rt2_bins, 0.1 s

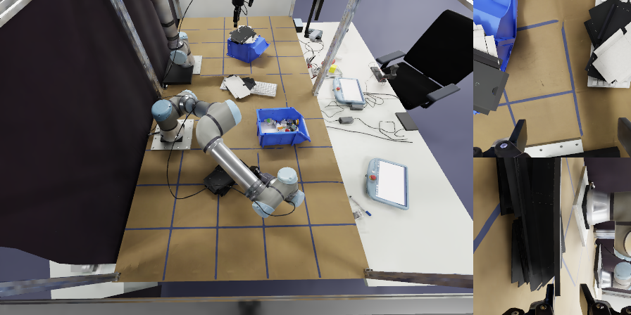R 475 -687 98, -67 64 -37, -27 25 93, 28. L 431 261 369, -9 3 -100, -17 -99 -2, 87. Camera 421 -1131 1018, 0 49 -87, 100 -1 -1

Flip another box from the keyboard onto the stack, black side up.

0 129 128 130 128 128 128 175 128 128 128 128 128 128 2
